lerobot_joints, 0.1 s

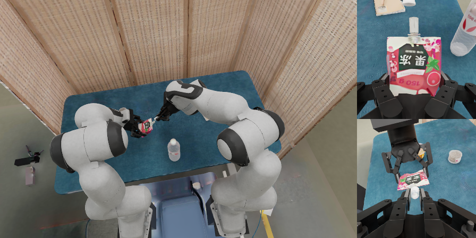R joints -11 8 36 -130 61 135 -149, 462 95 223, -8 71 -70, 99 -5 -16, 16. L joints 5 7 5 -143 -61 126 97, 443 190 131, 6 -70 -71, -100 -10 1, 72. Camera -147 10 1235, 50 -2 -86, -6 -100 -1
{"right_j1.pos": -11.0, "right_j2.pos": 8.2, "right_j3.pos": 36.4, "right_j4.pos": -130.3, "right_j5.pos": 60.7, "right_j6.pos": 135.3, "right_j7.pos": -149.3, "right_grip.pos": 19, "left_j1.pos": 4.8, "left_j2.pos": 7.0, "left_j3.pos": 4.6, "left_j4.pos": -143.2, "left_j5.pos": -61.0, "left_j6.pos": 125.6, "left_j7.pos": 97.1, "left_grip.pos": 84}

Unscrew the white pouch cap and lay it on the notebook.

{"right_j1.pos": -11.1, "right_j2.pos": 7.6, "right_j3.pos": 36.3, "right_j4.pos": -130.5, "right_j5.pos": 59.3, "right_j6.pos": 134.0, "right_j7.pos": -149.2, "right_grip.pos": 0, "left_j1.pos": 5.0, "left_j2.pos": 7.1, "left_j3.pos": 4.7, "left_j4.pos": -143.1, "left_j5.pos": -61.0, "left_j6.pos": 125.5, "left_j7.pos": 97.1, "left_grip.pos": 38}
